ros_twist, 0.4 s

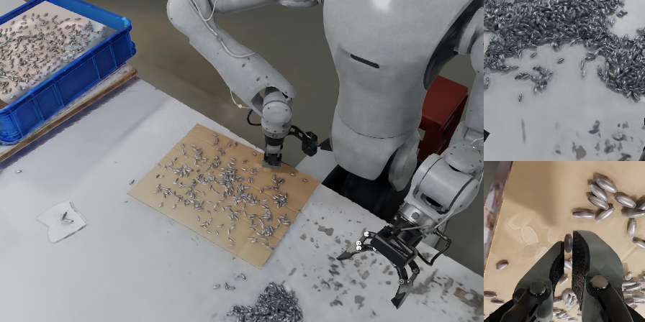R 170 -173 38, -1 0 -100, 84 54 0, 5. L 458 244 246, 79 -11 -60, -15 -99 -1, 121. Camera 937 313 1069, -52 -41 -75, -63 78 1

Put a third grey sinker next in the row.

right_twist: {linear: {x: -0.055, y: 0.018, z: -0.006}, angular: {x: -0.02, y: -0.02, z: -0.71}}
right_gripper: {position: 0.000}
left_twist: {linear: {x: 0.000, y: 0.000, z: 0.000}, angular: {x: 0.00, y: 0.00, z: 0.00}}
left_gripper: {position: 0.121}
